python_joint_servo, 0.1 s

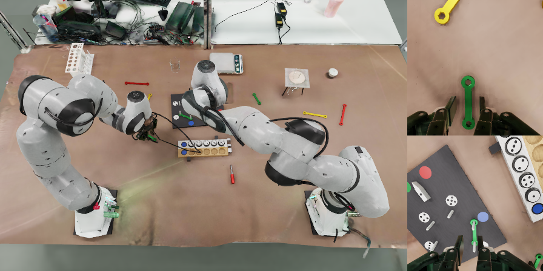R joints 95 51 -56 -89 51 124 142, 434 73 144, 11 13 -99, -91 42 -4, 23. L joints -43 13 8 -153 -5 165 -85, 347 313 14, 1 0 -100, 83 -56 0, 35. Camera -300 28 1286, 45 0 -89, 0 -100 0
right.servo_j([1.665, 0.897, -0.983, -1.552, 0.888, 2.172, 2.482])
right.gripper.move(0.023)
left.servo_j([-0.748, 0.227, 0.146, -2.674, -0.082, 2.878, -1.486])
left.gripper.move(0.035)

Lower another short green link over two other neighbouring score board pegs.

right.servo_j([1.681, 0.888, -0.997, -1.566, 0.887, 2.172, 2.483])
left.servo_j([-0.748, 0.213, 0.146, -2.682, -0.081, 2.876, -1.487])
left.gripper.move(0.032)
